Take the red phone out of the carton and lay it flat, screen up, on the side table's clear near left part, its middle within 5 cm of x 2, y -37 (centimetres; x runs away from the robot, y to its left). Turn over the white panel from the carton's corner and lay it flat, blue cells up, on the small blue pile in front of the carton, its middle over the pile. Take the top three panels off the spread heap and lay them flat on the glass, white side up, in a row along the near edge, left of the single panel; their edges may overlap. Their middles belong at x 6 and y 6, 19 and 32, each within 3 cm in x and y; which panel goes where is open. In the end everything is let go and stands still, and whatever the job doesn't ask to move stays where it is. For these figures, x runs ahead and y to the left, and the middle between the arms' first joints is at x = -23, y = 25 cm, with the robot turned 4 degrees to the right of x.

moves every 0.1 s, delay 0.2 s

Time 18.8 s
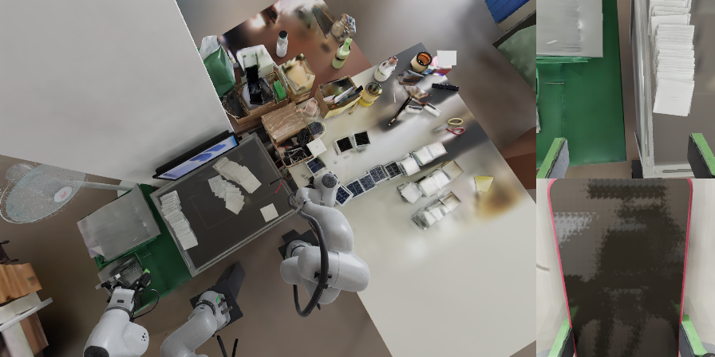C582 R575828282502600498554498416078e556679205 L360751178477589539586500552091e451703060

R495503496
R497502496
R498501496
R498500497
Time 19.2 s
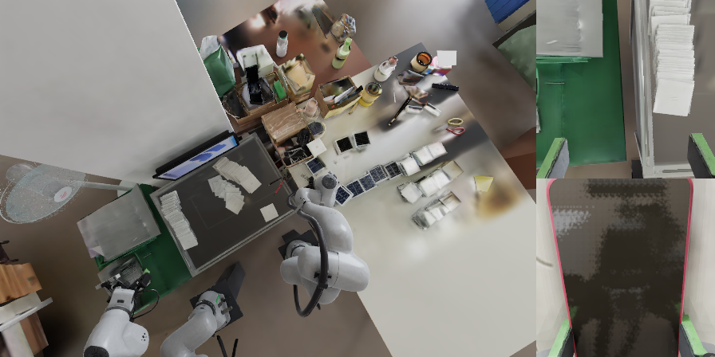C582 R574829282500600500555500417078e555679205 L360751178477589539586500552091e451703060

R498500497
R498500497
R498500497
R499500497
R499500497
R500500498
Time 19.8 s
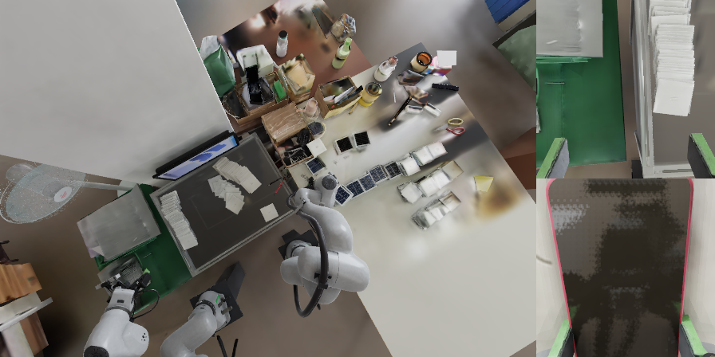C582 R573829281500600501555500417078e555679204 L360751178477589539586500552091e451703060

hold
hold
hold
R501500500499501500514
R501500500499501500513
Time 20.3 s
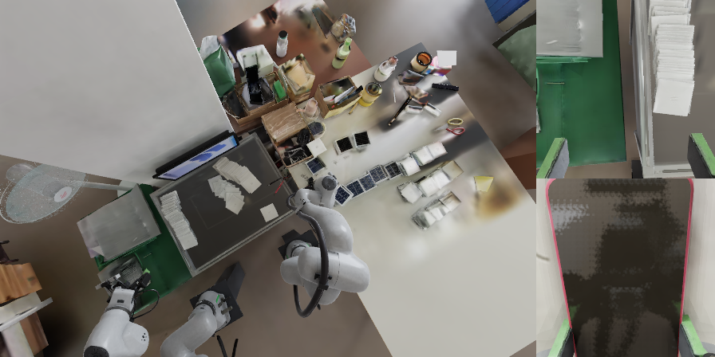C582 R573829281500600500555500417078e556679204 L360751178477589539586500552091e451703060

R501500500499501500513
R501500501500501500507
R501498503
R501498503
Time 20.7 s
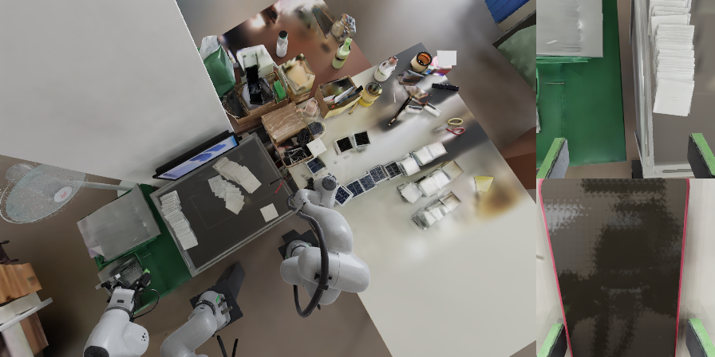C582 R573829280500600500555500417091e556679204 L360751178477589539586500552091e451703060

R500498503
R500498503
R500498503
R500498503
R500499503
R500483502
R500468501500500499500
R497452505499494496500
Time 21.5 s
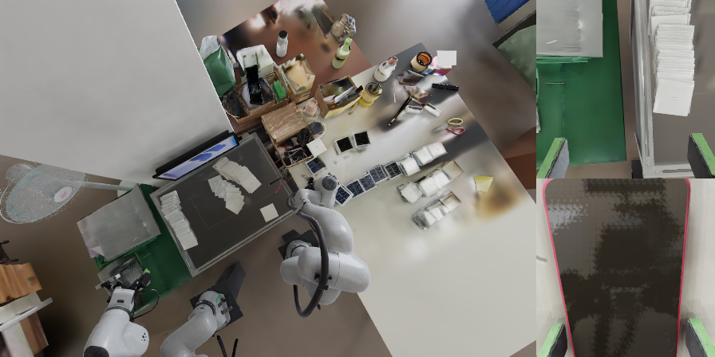C582 R573828281500600500555500416091e556679202 L360751178477589539586500552091e451703060

R496442509498489492500
R494439514498484488500
R494440518498481485500
R496447520497479483500
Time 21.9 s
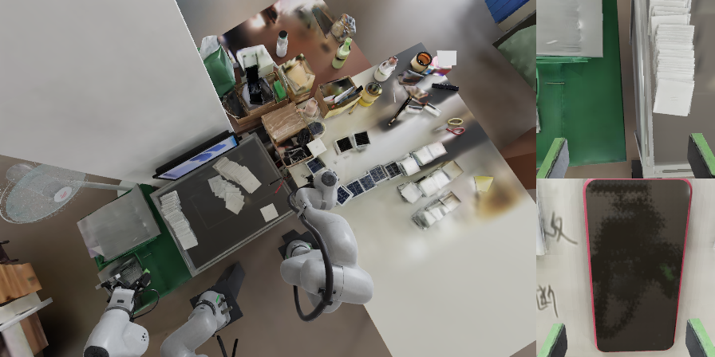C582 R571814284504600498562496421091e557677194 L360751178477589539586500552091e451703060

R497454522496478481500
R499465524496478480491
R499473525495477480491
R500480526495477480486
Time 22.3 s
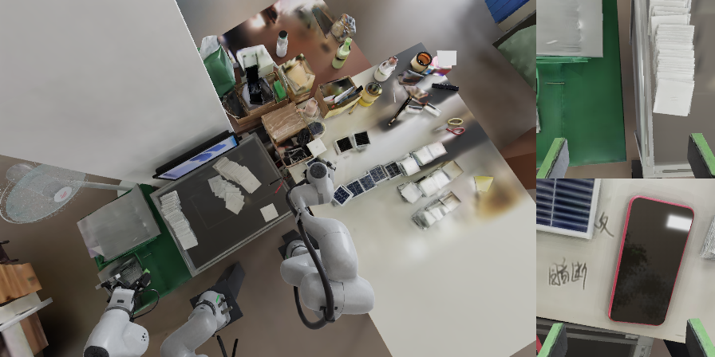C582 R568799291520598499575484436090e557677187 L360751178477589539586500552091e451703060

R501485528495476480493
R501488530494475480488
R501489531493475480494
R500491533493475480488
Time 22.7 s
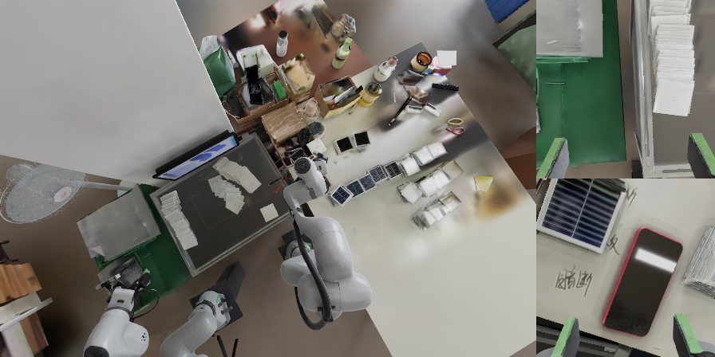C582 R567791297537593503583469454074e555677189 L360751178477589539586500552091e451703060

R499492534493475480493
R498496536494474480489
R497499537494474480500
R496504538493474480492
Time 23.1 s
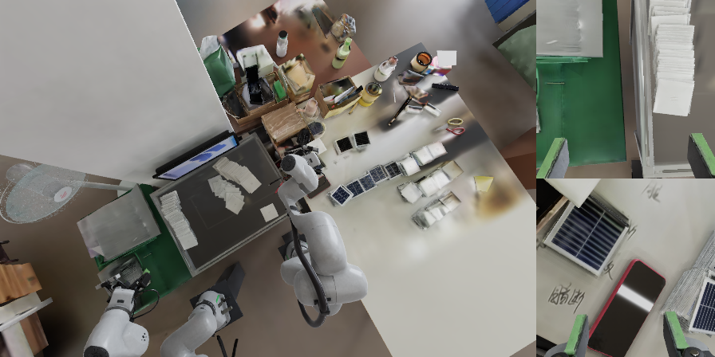C582 R566788305551585509584452474061e552677195 L360751178477589539586500552091e451703060

R494507540493475480500
R493510542493475480492
R491512543493474480500
R491513541493475481492
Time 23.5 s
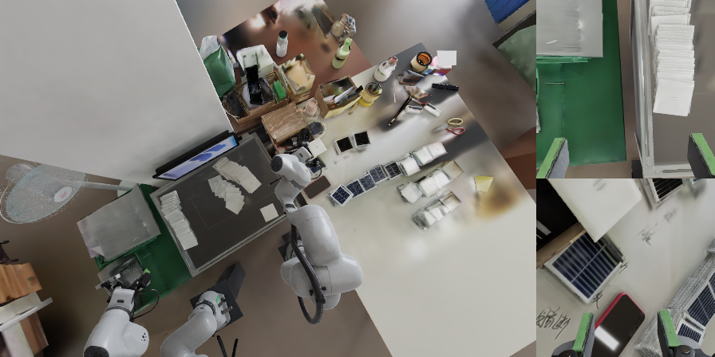C582 R565787315562576519578437495052e548678202 L360751178477589539586500552091e451703060

R490514538494478483500
R491513534495480486500
R492511526496485490500
R492511522496487492500
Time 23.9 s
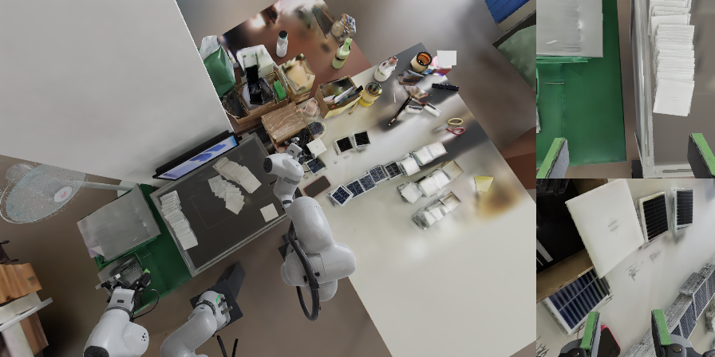C582 R563789324570566529565425512044e545680209 L360751178477589539586500552091e451703060

R492510520496487493500
R492510519496487493500
R491511518496488493500
R491512518497488494500
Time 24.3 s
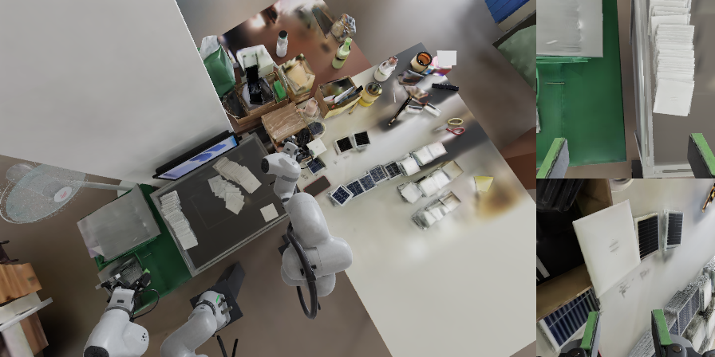C582 R563789328572561533559421518044e543681212 L360751178477589539586500552091e451703060

R490512518497488494500
R491512517497488495500
R491512514497490496500
R492512511497492497500
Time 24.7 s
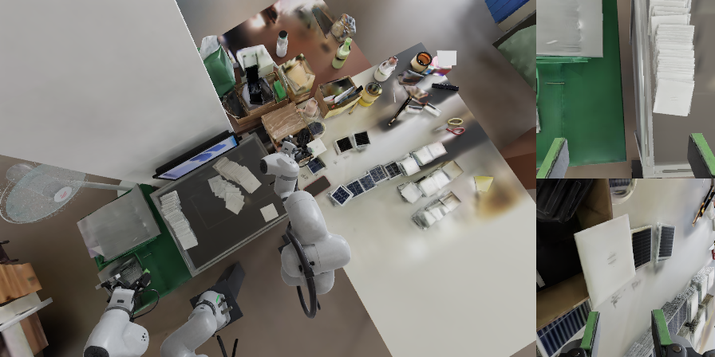C582 R562789331573558537554419522044e543682214 L360751178477589539586500552091e451703060

R492511509497493498500
R492511508497493499500
R492510508497494499500
R492510508497494499500
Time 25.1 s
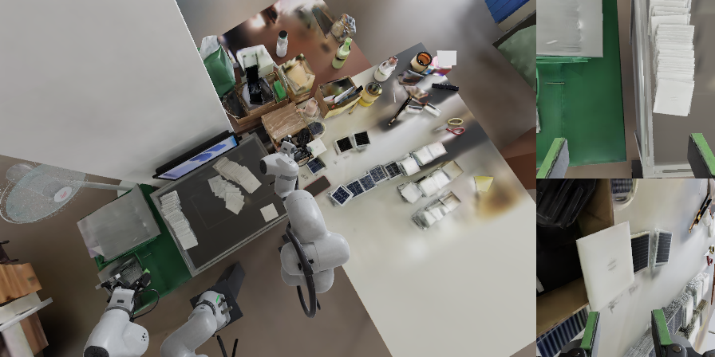C582 R562790332573557538552418523044e542683215 L360751178477589539586500552091e451703060

R494509506498495499500
R496507505499497499500
R498504503
hold
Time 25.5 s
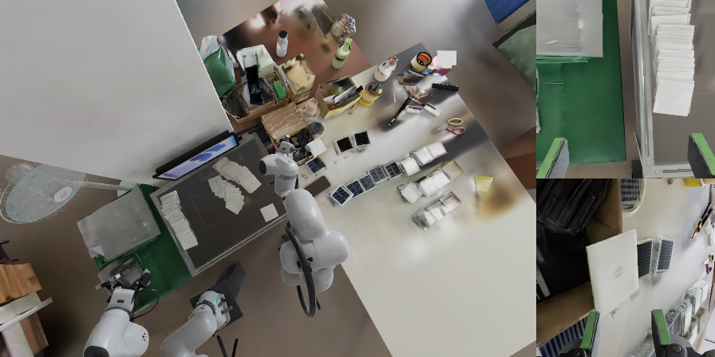C582 R560792333572557540550418528044e542683217 L360751178477589539586500552091e451703060

hold
hold
R501499499
R501499498
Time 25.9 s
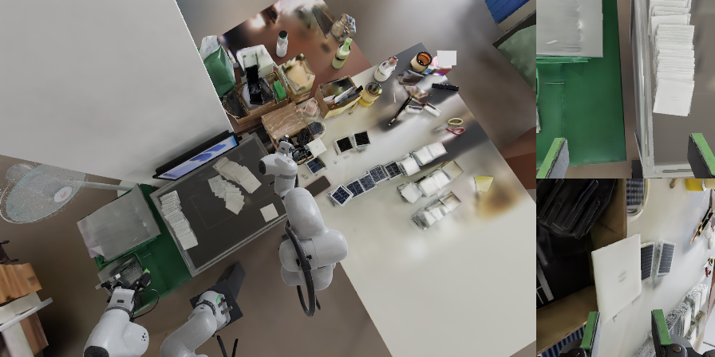C582 R560793334572557540550418528044e541684218 L360751178477589539586500552091e451703060

R501499498
R501499498
R501499498
R501499498
R501499498
R505511503
R509523508
R512533512
R513537514
R510531514
R510525515
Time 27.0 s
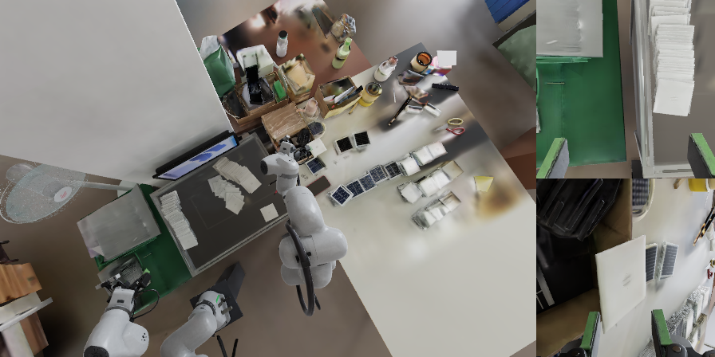C582 R563798335571557540549418529044e541685221 L360751178477589539586500552091e451703060

R509519515
R509515514
R507511511
R506510510
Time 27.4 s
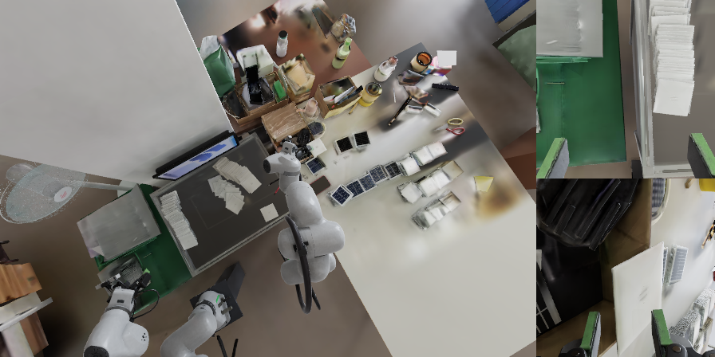C582 R566804338572557540549418529044e540688226 L360751178477589539586500552091e451703060

R506509509
R506510509
R507510509
R507511509
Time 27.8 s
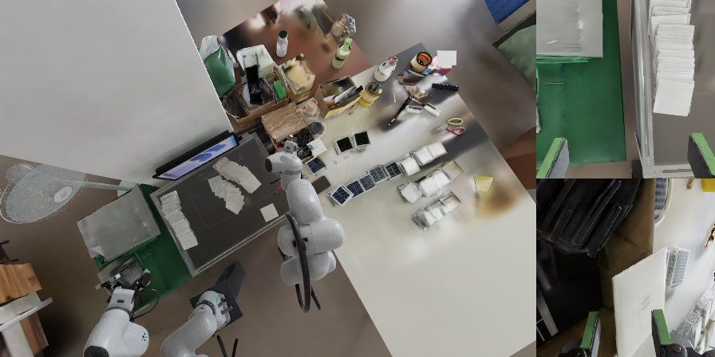C582 R567806339572557540549418529044e540689228 L360751178477589539586500552091e451703060

R506510509
R504508508
R502506507
R501505506
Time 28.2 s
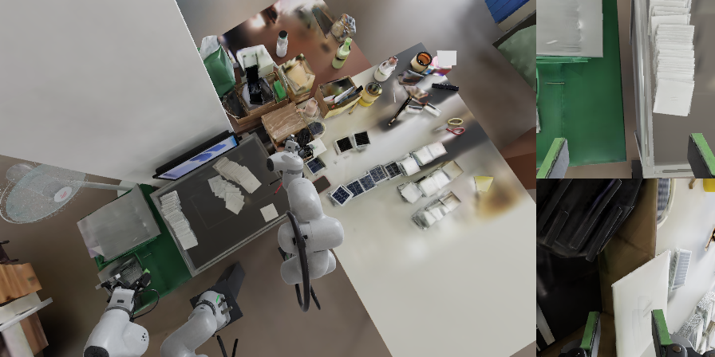C582 R569808340572557540549418529044e540690229 L360751178477589539586500552091e451703060

R500504505
R501504504
R500503503
R500501502
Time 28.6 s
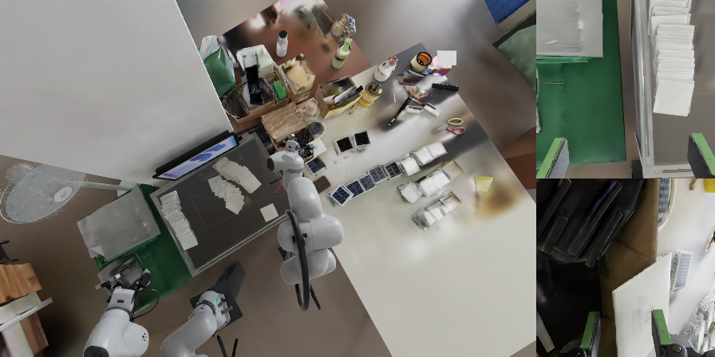C582 R570808341572557540550418528044e540691230 L360751178477589539586500552091e451703060

hold
hold
R499499499
R499499499
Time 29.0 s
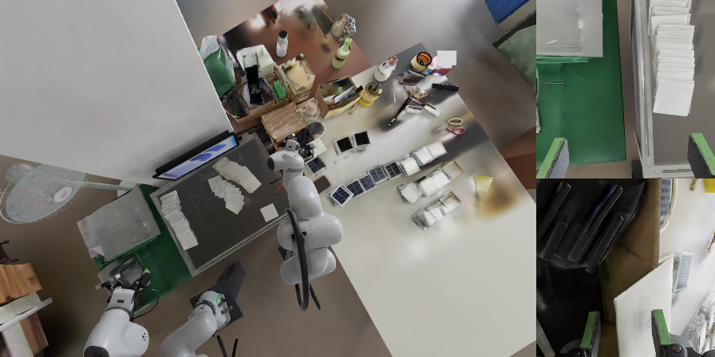C582 R570809342572557540550418528044e540691231 L360751178477589539586500552091e451703060

hold
hold
hold
hold
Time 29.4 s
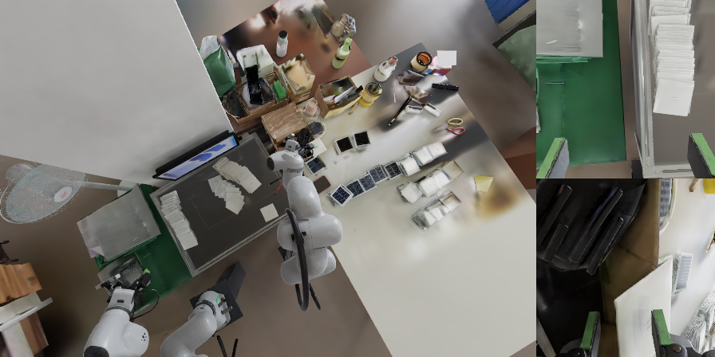C582 R570809342572557540550418528044e540691231 L360751178477589539586500552091e451703060

hold
R500499498499500500460
R500500498499500500460
R500500498499500500460
R500500498499500500469
R499501498499500501479
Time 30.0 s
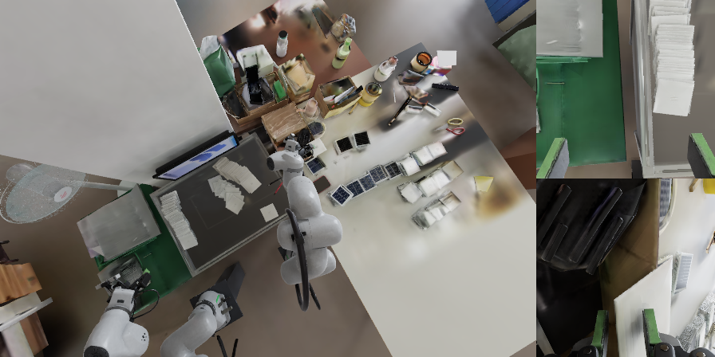C582 R570809342572557540550418527021e540691231 L360751178477589539586500552091e451703060

R499507495498500501485
R498511494497500501488
R497513493497500501490
R497514492497500501490
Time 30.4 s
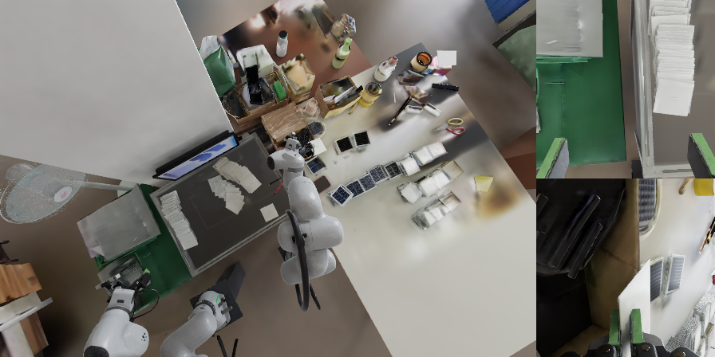C582 R570805343572556542550417526010e540690230 L360751178477589539586500552091e451703060

R497514492497500501490
R497514492497500501490
R497514492497500501490
R497514492497500501490
R497514492497500501490
R498509493497500501490
R498503493497500501491
R499498493497500501491
R499494493497500501492
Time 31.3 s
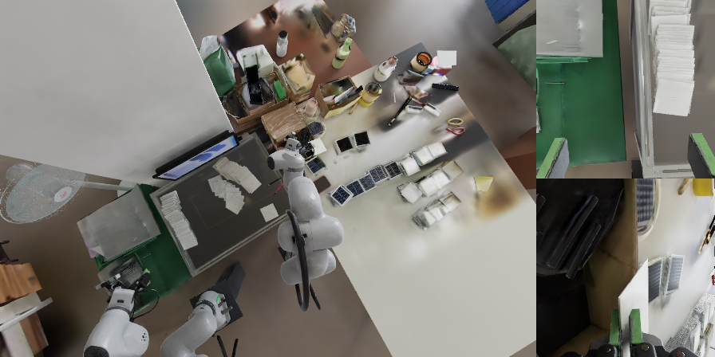C582 R570805343572556542549417526009e540690230 L360751178477589539586500552091e451703060

R498492492497500501494
R496492491496500502500
R496485491496500501500
R497476491497500501500
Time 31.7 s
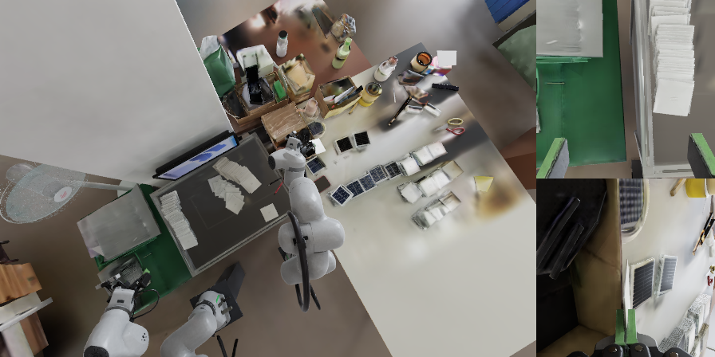C582 R571802344572555542549417526003e541689228 L360751178477589539586500552091e451703060

R496466491497500501498
R495460489497501501498
R496469487497501501498
R498480486497502500498
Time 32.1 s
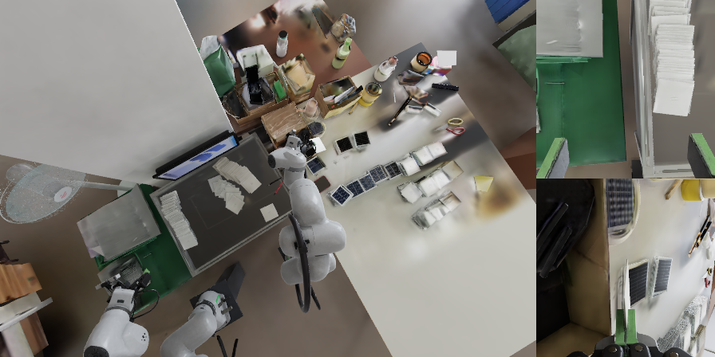C582 R570795345571556543550417527003e542687225 L360751178477589539586500552091e451703060

R500491485497502500498
R500497486496502499498
R500498487496502499498
R500497488497502499498
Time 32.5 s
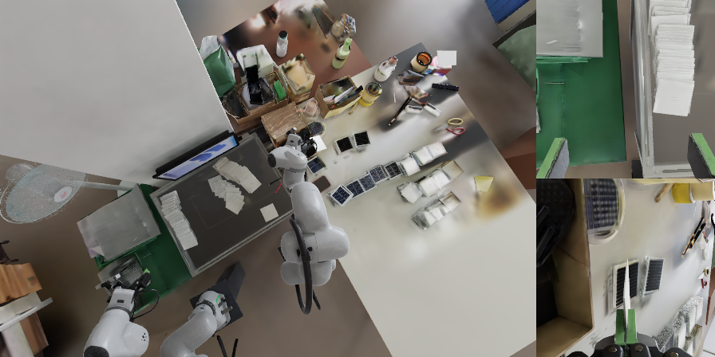C582 R570791344570557543550418527003e543685222 L360751178477589539586500552091e451703060

R500496491
R500496494
R501497496
R501499498
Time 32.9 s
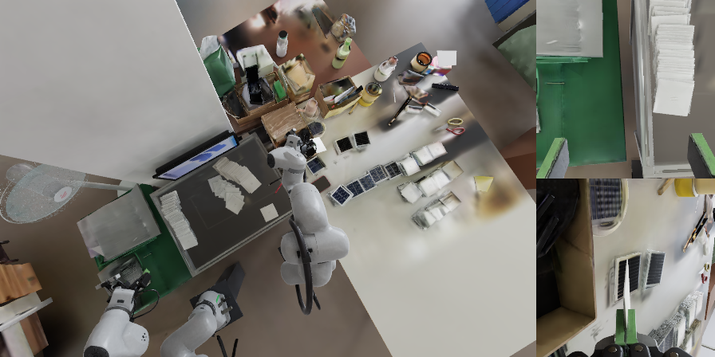C582 R569790342571557541550418528003e543685221 L360751178477589539586500552091e451703060

hold
hold
R501501502
R501501502
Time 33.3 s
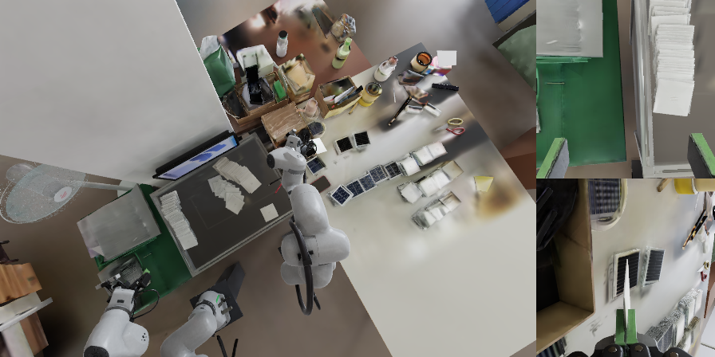C582 R570790341571557540550418528003e543684219 L360751178477589539586500552091e451703060

R501501502
R501501502
R501501502
R500501502
R500501502
R499501502
R499501502
R501499488501499499498
R503497473502498497498
R504496469502498497498
R504492459503498496498
R504488454505497496498
R503488459505497496498
R503487455505497496498
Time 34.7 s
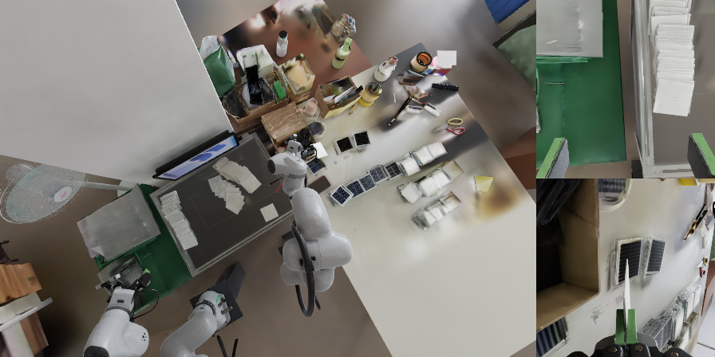C582 R571791332573555541547417529003e545682214 L360751178477589539586500552091e451703060

R503487452506497495498
R502488458505497496498
R500490470489487488498
R499491483473477480498
